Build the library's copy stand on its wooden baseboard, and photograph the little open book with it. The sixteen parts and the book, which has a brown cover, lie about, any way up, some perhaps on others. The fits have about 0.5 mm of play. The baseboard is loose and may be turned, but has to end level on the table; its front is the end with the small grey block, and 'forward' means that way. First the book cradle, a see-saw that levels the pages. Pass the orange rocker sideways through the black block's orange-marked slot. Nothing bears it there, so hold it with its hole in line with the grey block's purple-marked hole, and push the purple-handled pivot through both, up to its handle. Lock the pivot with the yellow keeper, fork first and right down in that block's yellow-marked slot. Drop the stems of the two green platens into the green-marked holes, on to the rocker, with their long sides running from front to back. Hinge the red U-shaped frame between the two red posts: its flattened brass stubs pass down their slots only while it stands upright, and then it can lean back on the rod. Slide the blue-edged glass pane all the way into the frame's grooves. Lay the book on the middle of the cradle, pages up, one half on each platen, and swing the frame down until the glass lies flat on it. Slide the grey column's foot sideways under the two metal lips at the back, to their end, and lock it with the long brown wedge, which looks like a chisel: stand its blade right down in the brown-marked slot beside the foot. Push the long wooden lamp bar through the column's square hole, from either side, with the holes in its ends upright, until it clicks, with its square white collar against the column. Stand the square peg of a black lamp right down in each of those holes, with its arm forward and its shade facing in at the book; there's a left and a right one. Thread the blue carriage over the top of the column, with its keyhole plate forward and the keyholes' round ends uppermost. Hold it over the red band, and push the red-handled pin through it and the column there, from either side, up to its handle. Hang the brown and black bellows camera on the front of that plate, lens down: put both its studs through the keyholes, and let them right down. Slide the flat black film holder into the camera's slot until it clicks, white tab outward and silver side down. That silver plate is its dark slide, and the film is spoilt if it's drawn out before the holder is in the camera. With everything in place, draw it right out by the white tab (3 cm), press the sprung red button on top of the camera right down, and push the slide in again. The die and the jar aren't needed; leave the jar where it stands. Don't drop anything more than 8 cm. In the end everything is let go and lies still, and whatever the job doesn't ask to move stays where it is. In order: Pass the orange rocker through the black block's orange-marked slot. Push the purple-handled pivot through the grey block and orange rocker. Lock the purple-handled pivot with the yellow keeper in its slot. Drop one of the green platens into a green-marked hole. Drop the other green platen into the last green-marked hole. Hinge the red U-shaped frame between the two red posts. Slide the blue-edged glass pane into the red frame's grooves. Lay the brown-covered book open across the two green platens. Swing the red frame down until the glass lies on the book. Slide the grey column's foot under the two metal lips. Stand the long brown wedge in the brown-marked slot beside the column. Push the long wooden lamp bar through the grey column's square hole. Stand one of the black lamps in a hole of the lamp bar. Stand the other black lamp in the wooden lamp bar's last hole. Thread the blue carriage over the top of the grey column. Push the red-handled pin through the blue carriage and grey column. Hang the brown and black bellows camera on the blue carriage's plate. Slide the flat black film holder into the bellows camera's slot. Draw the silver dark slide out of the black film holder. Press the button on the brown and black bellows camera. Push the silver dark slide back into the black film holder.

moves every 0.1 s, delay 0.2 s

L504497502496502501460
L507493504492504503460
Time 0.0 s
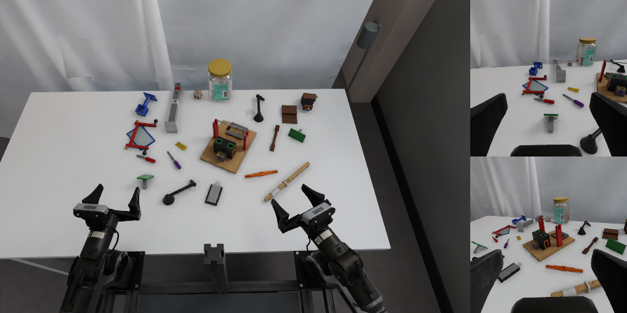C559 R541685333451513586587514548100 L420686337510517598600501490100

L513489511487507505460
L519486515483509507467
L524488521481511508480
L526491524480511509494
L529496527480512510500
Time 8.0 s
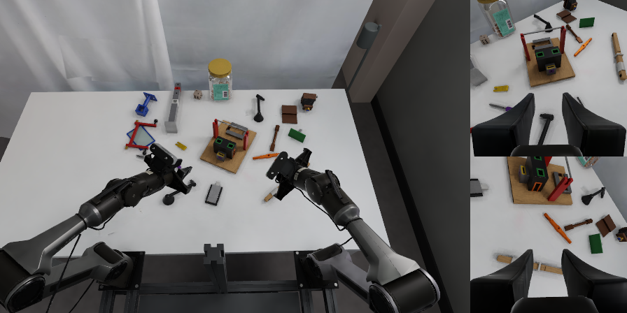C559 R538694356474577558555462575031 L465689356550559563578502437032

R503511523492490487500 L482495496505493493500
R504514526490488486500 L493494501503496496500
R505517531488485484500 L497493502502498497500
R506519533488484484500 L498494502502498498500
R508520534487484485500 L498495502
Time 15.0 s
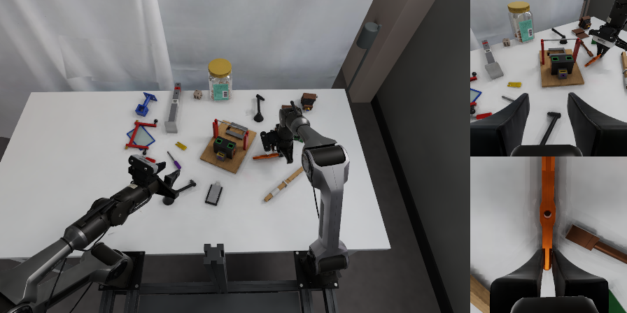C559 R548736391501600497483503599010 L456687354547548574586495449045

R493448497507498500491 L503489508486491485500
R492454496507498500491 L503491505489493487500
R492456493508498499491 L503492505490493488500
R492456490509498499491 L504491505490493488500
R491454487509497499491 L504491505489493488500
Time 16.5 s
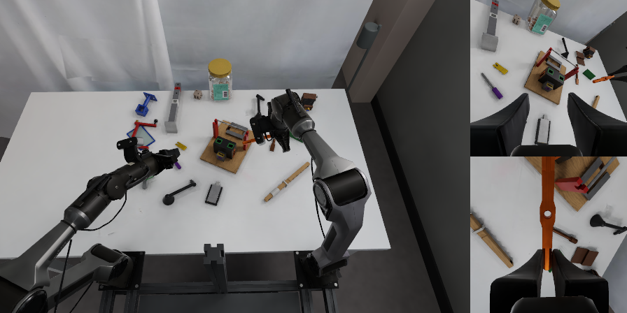C559 R535694386501596527473474593010 L457678361547553570582445487045

R486460499515497500491 L503492504491495490500
R483453500517496500491 L504491505490494489500
R487462502514497501491 L504493503493496491500
R486461503515497502491 L504493503492495491500
R484457503517497502491 L503491504492495490500
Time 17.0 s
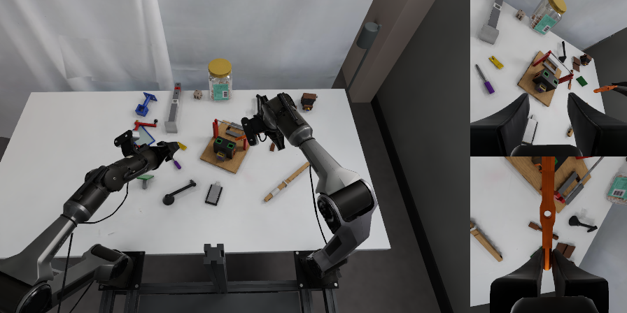C559 R529682384502591541468462586010 L457676363547554569575434500045

R482453504519497502491 L503490505491494488500
R479450505521496502491 L503489505490494488500
R478449506522496502491 L504489505489493487500
R481454506520497503491 L504490504490494488500
R478455507521496503491 L504490505490493487500
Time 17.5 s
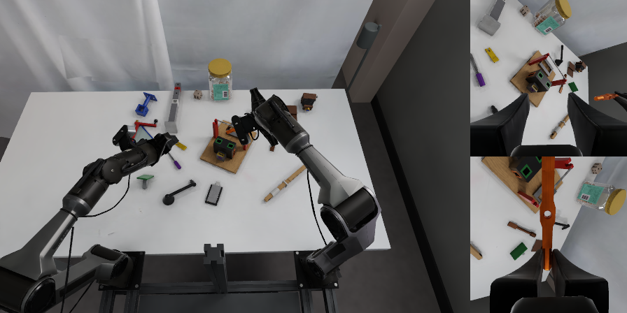C559 R521670385499582557463447576010 L457673366548555568565425514045

R474454508522495503491 L504489505489493487500
R477459507520496502491 L504489504490494488500
R475458507520496503491 L504489504490494487500
R472458508521495503491 L505489505489494487500
R474463508518495503491 L505490504491495488500
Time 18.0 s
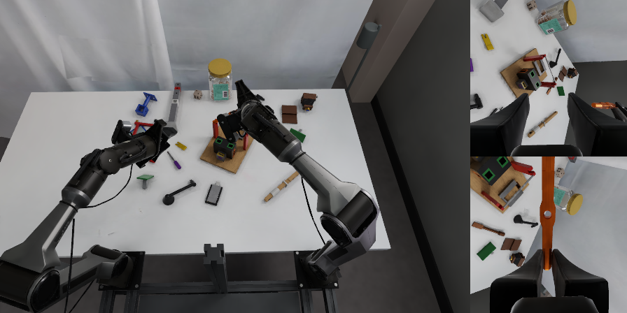C559 R511657387495566575459431559010 L457669368550555567549418531045

R470468510519495503491 L505489504490494488500
R466471511520495503491 L504488505489493487500
R469475510518495503491 L504489504490494488500
R466483511517494502491 L503490503491495488500
R464490513516494502491 L504490503491495488500
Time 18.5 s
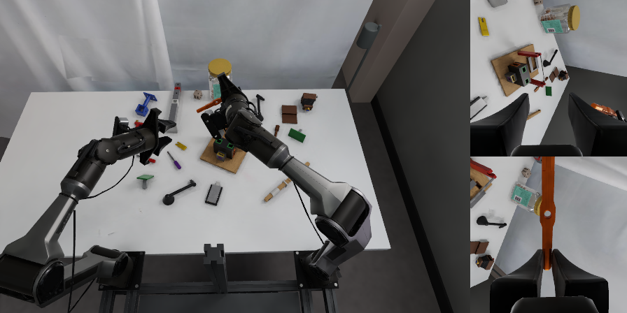C559 R499647391489547587456419539010 L458665371551555566531417546045

R462495514516493502491 L504490504491495488500
R474496509511495502491 L505488505489493486500
R487495504506497501491 L505486506487492484500
R496493501503498501491 L505485507486491483500
R499492500503499501491 L504484506485491482500
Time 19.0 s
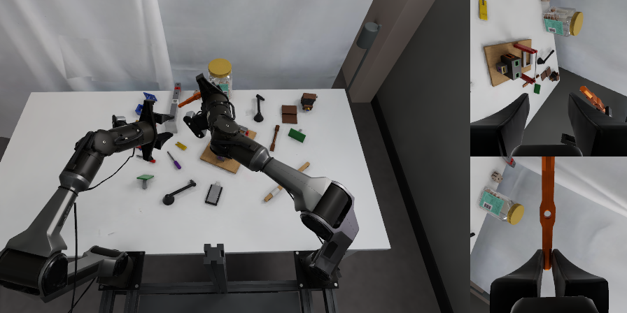C559 R486647396483532593455413521010 L458662373553555565512420558045

R499492500 L504485506485491482500
R500492500 L505485506485491482500
R500494500 L505485506485491482500
R500496499 L505484506485490482500
R500496499 L505484506485490482500
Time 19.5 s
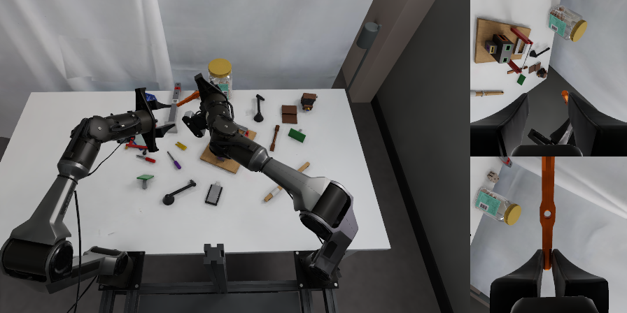C559 R486646396482530594455413519010 L459657377556554563483433572045

R501497499 L505485506486491481500
R501498499 L508491508489493485500
R501498499 L512496509491496489500
R501498499 L511498506495498493500
R501498500 L512499505497500496500
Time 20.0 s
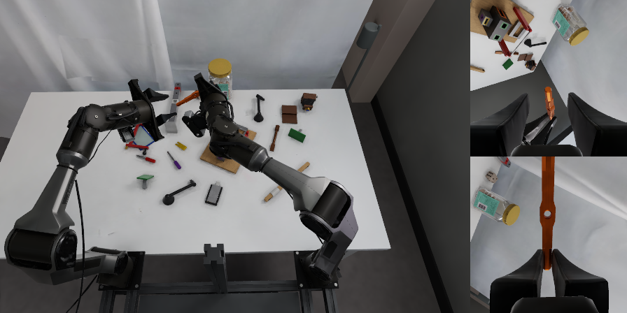C559 R486646396482529594455412518010 L460652381557552563458453577045

L511499505
L511500505
L508499504
L508498503
L509499504
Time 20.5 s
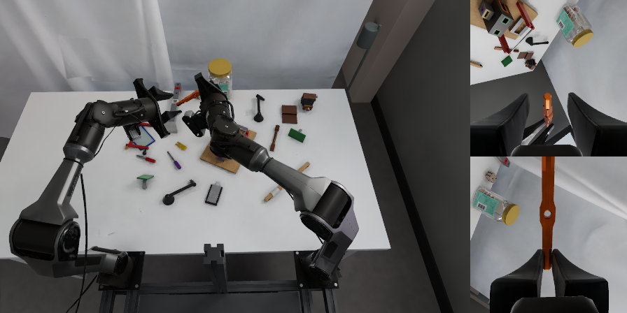C559 R486645396481529594456412518010 L463654384558553562455458579045

L510499504
L509499505
L507497503
L506496501
L505495500
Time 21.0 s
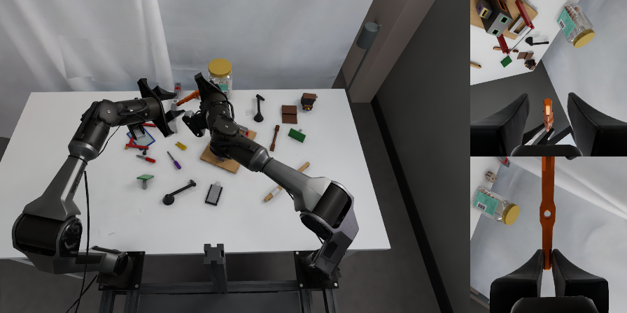C559 R486645396481529594456412518010 L465656386558553562455458579045

L504495500
L504495500
L504495500
L504496499
L503498499
L502499499
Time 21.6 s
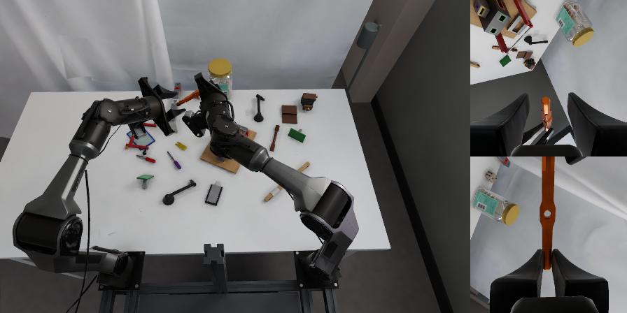C559 R486645396481529594455412518010 L465655386559552562455457578045

hold
hold
hold
hold
L501501499500500500460
L500501499500500500460
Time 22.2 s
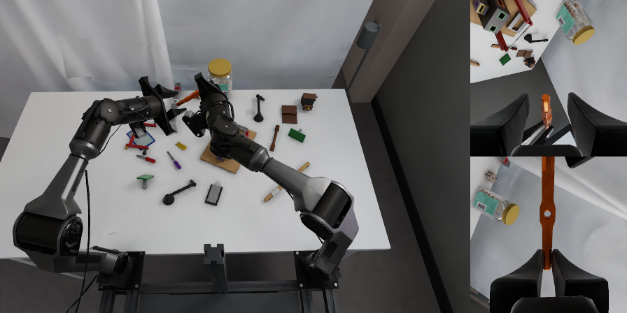C559 R486645396481529594455412518010 L466654386559552562455458578045

L500501499500500500471
L499500500500500500491
L499500501500500500492
L499500500500500500492
L499500500501500500492
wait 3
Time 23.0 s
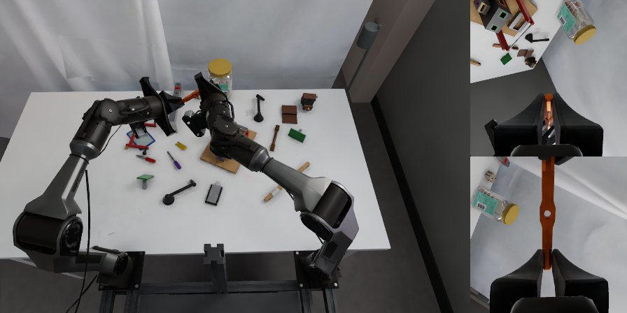C559 R486645396481529594456412518010 L466654386560552561455458579009

hold
R500501500500500500517
R500501500500500500517
R500500500500500500512
hold
